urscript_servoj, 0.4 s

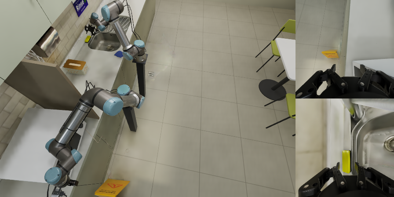R joints 59 -59 103 -162 -73 -118, 714 -497 82, 53 1 -85, -85 -1 -53, 58. L joints 159 -54 72 -121 -94 153, 172 1072 153, 14 18 -97, 98 9 16, 87. Camera -353 928 1293, 10 -47 -87, -98 -21 0
servoj([1.0212, -1.0292, 1.7973, -2.8270, -1.2781, -2.0598]) # right
rq_move(85) # right
servoj([2.7737, -0.9406, 1.2608, -2.1069, -1.6385, 2.6677]) # left
rq_move(2) # left

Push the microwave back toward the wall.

rq_move(86) # right
servoj([2.7689, -0.9460, 1.2521, -2.1044, -1.6438, 2.6678]) # left
rq_move(0) # left
